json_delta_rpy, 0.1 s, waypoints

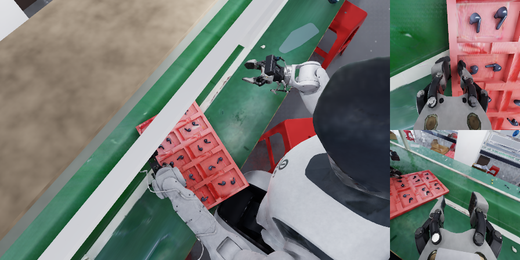R 399 -340 262, 92 37 -16, 40 -89 23, 57. L 498 147 33, 46 -21 -87, -41 -91 0, 16. Camera 244 249 1044, 21 -31 -93, -82 -57 0

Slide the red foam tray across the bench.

{"right": {"position": {"x": -28.5, "y": 2.1, "z": -15.0}, "rotation": {"roll": -4.8, "pitch": -4.1, "yaw": 4.4}, "grip": 0.46}, "left": {"position": {"x": -9.6, "y": -26.7, "z": 2.1}, "rotation": {"roll": 0.3, "pitch": -0.1, "yaw": -16.6}, "grip": 0.00}}
